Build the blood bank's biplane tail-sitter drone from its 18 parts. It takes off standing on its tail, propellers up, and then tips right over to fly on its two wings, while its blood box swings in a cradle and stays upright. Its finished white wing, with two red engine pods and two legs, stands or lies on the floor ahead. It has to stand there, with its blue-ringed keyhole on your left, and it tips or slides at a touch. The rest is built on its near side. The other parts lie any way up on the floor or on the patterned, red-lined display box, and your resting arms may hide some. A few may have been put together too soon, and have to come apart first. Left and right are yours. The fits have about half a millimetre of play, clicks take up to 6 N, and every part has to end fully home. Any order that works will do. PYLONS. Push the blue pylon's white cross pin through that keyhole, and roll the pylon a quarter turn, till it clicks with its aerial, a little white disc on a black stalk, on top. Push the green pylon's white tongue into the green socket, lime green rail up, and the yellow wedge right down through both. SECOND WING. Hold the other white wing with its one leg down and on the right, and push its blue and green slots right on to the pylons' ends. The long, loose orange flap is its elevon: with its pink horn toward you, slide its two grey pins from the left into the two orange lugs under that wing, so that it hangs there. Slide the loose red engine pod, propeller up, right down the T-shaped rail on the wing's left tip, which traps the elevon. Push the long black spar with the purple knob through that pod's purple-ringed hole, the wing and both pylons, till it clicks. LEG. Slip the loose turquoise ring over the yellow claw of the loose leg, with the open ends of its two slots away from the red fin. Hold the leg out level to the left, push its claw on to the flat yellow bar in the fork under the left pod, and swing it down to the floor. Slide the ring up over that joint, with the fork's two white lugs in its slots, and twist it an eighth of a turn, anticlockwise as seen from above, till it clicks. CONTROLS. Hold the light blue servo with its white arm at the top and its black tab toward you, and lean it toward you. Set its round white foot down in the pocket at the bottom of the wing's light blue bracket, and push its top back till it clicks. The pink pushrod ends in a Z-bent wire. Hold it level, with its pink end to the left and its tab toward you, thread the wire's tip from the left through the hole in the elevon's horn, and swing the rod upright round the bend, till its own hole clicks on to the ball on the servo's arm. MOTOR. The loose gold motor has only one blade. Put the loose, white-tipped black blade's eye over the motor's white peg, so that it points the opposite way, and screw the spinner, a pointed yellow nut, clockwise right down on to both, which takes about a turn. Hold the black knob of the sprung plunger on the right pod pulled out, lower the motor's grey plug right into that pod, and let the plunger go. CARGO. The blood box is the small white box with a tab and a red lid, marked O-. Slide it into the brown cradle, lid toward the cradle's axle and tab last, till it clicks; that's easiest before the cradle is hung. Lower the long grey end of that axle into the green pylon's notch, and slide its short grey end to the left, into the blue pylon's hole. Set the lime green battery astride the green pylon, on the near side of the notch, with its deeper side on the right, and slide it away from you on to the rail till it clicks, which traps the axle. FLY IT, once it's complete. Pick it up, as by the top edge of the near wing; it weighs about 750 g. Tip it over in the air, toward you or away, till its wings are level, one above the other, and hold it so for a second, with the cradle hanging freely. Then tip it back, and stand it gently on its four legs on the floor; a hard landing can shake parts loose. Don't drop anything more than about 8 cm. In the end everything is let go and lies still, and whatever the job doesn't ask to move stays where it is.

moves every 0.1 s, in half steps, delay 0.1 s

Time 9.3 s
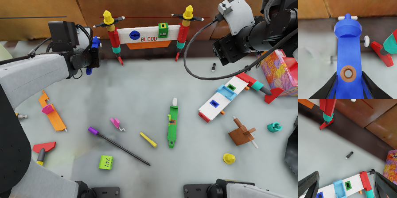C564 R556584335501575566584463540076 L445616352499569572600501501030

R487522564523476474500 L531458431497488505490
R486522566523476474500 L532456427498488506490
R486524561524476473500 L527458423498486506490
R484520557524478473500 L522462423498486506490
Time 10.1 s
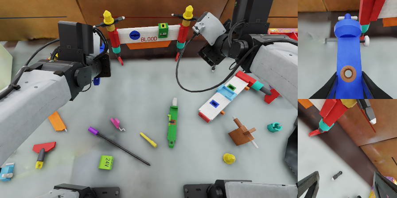C564 R551596348501564577562439550076 L458603332492571570600505506030

R485508539520484478500 L544500497500490500490
R484508533519486479500 L550504508501492498490
R482516529518486478500 L557498520502492497490
R483518527519486477500 L555492529506490495490
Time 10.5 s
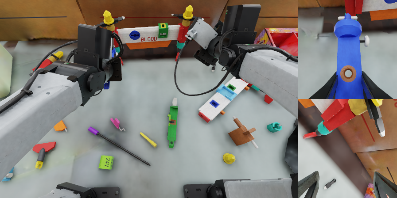C564 R549600351500558582552430549076 L467605330493573568600505506030

R484514526517488480500 L551490528508490496490
R483514525518488478500 L558496526508492496490
R481512523520486478500 L560496525508492496490
R483510520519488479500 L549492524509492497490
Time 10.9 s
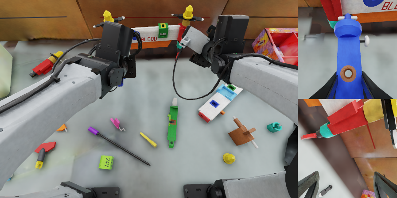C564 R547603353499554584543424549076 L476606333494573568600502506030

R483514517519488477500 L554492523511492495490
R480512518522486476500 L558492526511492495490
R484506516518490481500 L544490524511492495490
R485508514518490481500 L520486531509492497490
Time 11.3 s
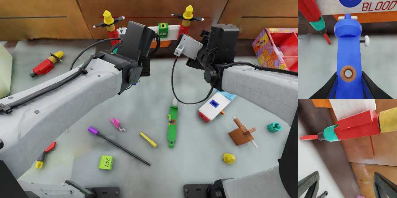C564 R544608355498547588530416545076 L489608336496573568600500506030

R485504511520490478500 L494482537509492497490
R483508507522490476500 L488480535510492500490
R479512505520490475500 L486484524509492501490
R482506505520490478500 L490486515507494500490
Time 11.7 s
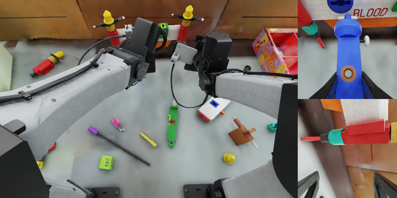C564 R541611355497541591520411541076 L491608339497572569600498507030

R483502503520490478500 L491486513507494500490
R483498503522492479500 L492486511507496500490
R482498502522492479500 L490486510507496500490
R476490513526494484500 L490488510507496500490
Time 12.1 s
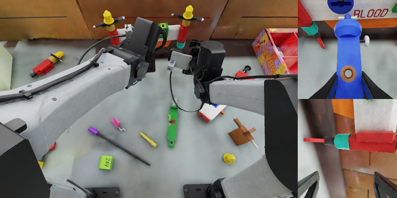C564 R539614354496535593508407536076 L491608339497572569600498507030

R476480524530494489500 L491488509506496502490
R473472532532496493500 L494492505
R472466534532496496500 L499494502
R469458534534496497500 L500496500
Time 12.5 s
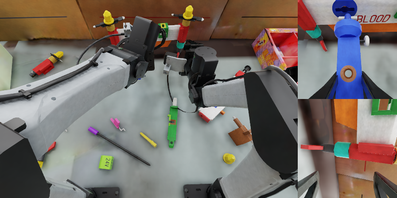C564 R535615356494527596502404527076 L490607340495570571600499509030

R472452534534496500500
R479454527529498501500
R482460522526498501500
R482464519524500500500
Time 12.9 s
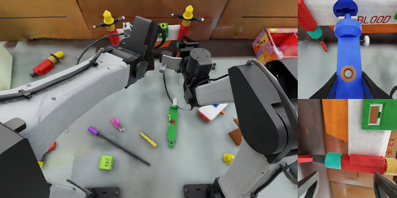C564 R531613360491516598501401517076 L490607341494570571600499509030

R481470521523500499500
R483474517520500499500
R484472516522500500500
R485472514522500500500
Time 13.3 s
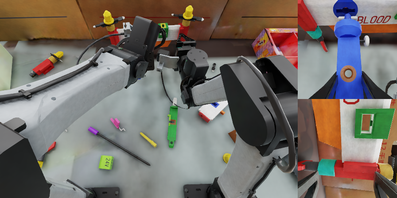C564 R529611361490510599500400510076 L490607341494570571600499509030

R488476514519500501500
R490478510514500500500
R496478509512502501500
R497480508509502501500
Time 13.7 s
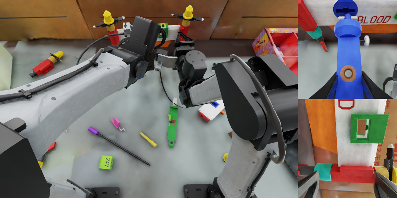C564 R527610362489505599500400505076 L490607341494570571600499509030

R497484508507502500500
R497486508507500500500
R498488506507500500500
R498496503
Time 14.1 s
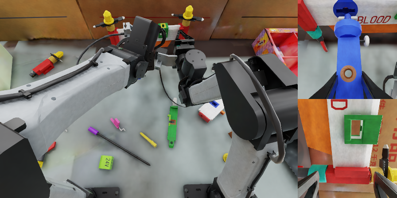C564 R527609363490502599500400502076 L490607341494570571600499509030

hold
hold
hold
hold
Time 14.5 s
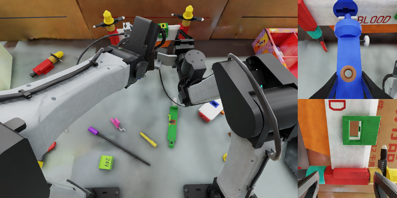C564 R527608363490500599500400500076 L490607341494570571600499509030

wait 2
R499496512
R500490522500502503500
R501492520
R501504520
R501516520494500501500
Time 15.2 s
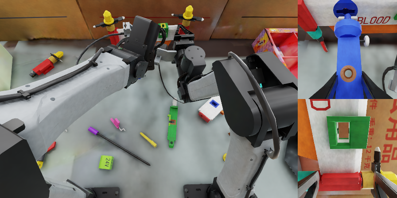C564 R526604366490497599501400497076 L490606341494570571600499509030

R501518523493500500500
R503516517493500500500
R502514514493500500500
R502514514494500501500
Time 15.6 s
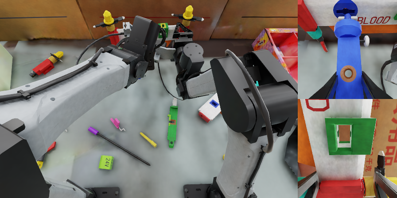C564 R526605369490497599501400497076 L490606341494570571600499509030

R502514518494500501500
R502514518494498501500
R502512514494498501500
R503512507494498501485
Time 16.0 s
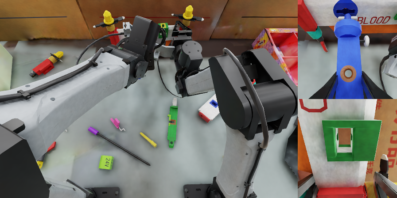C564 R525605372490497599501400497076 L490606341494570571600499509030

R503512502494500501485
R503508502494498501492
hold
hold
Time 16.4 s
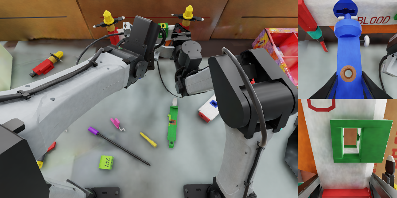C564 R525607372490499600501400499062 L490606341494570571600499509030

hold
R502502501499500502460
R502502501499500502460
R503502500499500502460
hold
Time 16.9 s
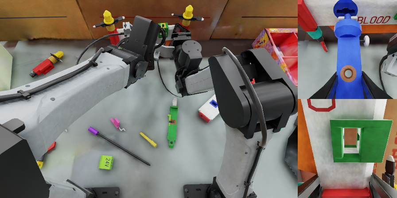C564 R525607372490499599501400499062 L490606341494570571600499509030

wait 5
L498498503
L497498505
L497496508499498502490
L495496511
L495496514
L494502513
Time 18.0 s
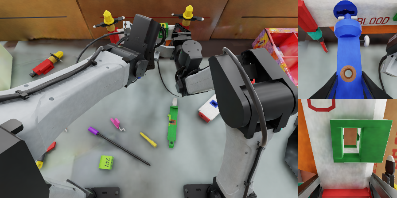C564 R525607372490499599501400499062 L490605341495570571600499509030

L492506511
L494508513
L494510513
L496512512
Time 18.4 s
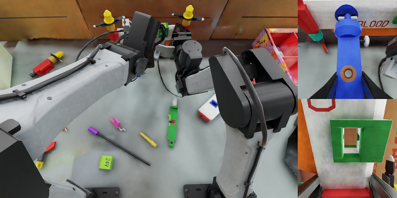C564 R525607372490499599501400499062 L490604341494569572600498509030

L498514510
L501514513498496503490
L501514513497498505490
L498518513493500507490
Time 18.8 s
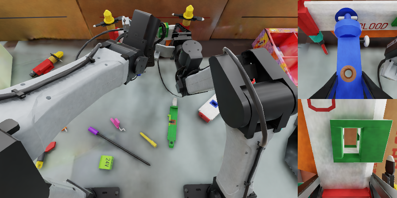C564 R525607372490499599501400499062 L490603342495569572600498510030

L495520511494500508490
L492522511495502507490
L491524509498502503490
L492524511500500500490
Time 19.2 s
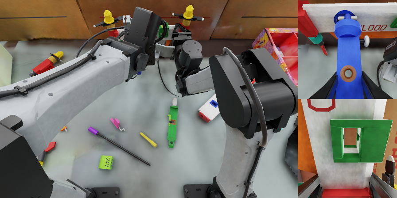C564 R525607372490499599501400499062 L490603343494570572600499509030

L495524514
L497522515500496497490
L496520517500496500490
L493522520498498503490
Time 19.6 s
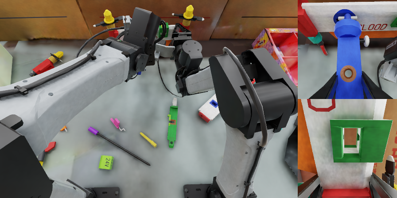C564 R525607372490499599501400499062 L490603343495570572600498509030

L493520520
L493520520
L493518520
L492516519
L493516517
L493518517
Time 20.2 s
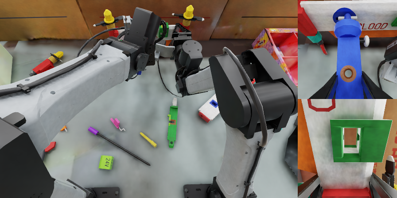C564 R525607372490499599502400499062 L490604343495570571600499509030

L494516515
L494508513
L499500509
hold
